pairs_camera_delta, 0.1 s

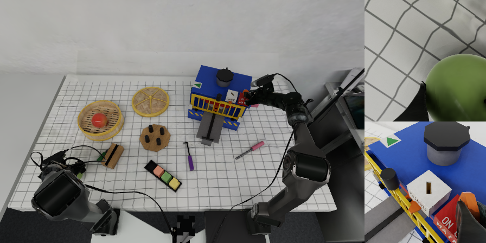R 292 -125 875, -43 -27 86, 86 -42 30, 9. L -487 233 871, -22 30 93, 81 -48 34, 74. Camera 910, 2 -55 -84

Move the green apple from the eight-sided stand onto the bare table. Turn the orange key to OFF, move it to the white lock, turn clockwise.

R: position x=-2 y=+0 z=+0 rotation rx=+0.3 ry=-0.1 rz=+0.5 grip=-9 | L: position x=+0 y=-1 z=+3 rotation rx=+0.5 ry=-0.2 rz=-0.2 grip=-17
